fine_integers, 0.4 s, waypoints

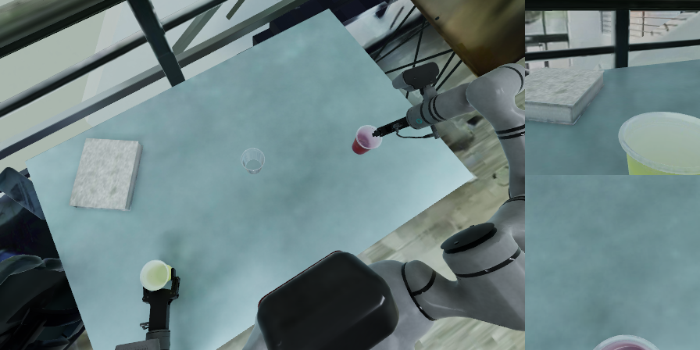R 281 -443 136, 27 12 -96, -10 -98 -15, 3. L 261 280 50, 87 -35 -35, -38 -93 0, 56. Camera 167 14 855, 24 -14 -96, -52 -86 0
28127,-44317,13625,-29765,1810,-3970,325,26130,27999,4979,23665,-4658,16489,5605

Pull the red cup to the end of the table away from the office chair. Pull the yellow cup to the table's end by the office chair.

27848,-49458,12790,-29764,3160,-4189,100,25868,33095,5379,24228,-3487,17002,5274
